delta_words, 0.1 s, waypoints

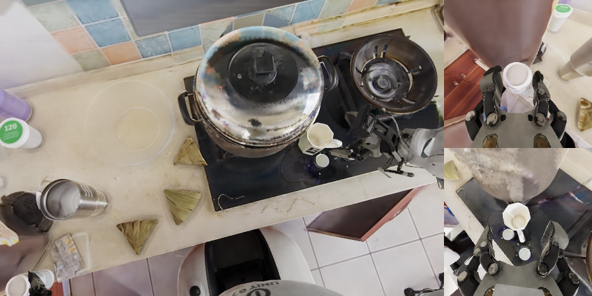R 307 725 210, -71 61 34, 47 6 88, 104. L -472 723 -165, -68 42 60, 66 0 75, 59. Camera 863, 0 97 23, 100 0 0

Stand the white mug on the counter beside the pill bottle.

R left 8 down 2 near 2 tipaway 1 ccw 3 tipright 2 open 1 L down 1 tipaway 0 close 25
